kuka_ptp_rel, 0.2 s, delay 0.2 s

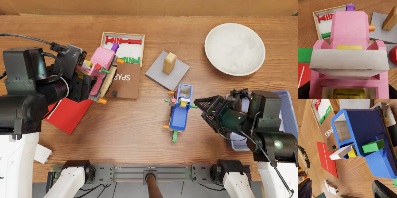R joints -3 46 45 -55 -40 51, 208 -152 228, 48 61 -63, -42 -47 -77, 66. L joints 1 64 76 -63 17 15, 282 202 314, 61 -29 -74, -38 -92 5, 54. Camera 55 23 816, 30 -1 -95, 0 -100 1

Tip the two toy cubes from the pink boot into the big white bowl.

R: PTP_REL {A1 0.92, A2 -1.48, A3 -1.17, A4 2.59, A5 -0.65, A6 -5.33}
R: GRIP(66.1)
L: PTP_REL {A1 -0.16, A2 -0.22, A3 0.17, A4 0.14, A5 -0.30, A6 0.18}
L: GRIP(13.3)
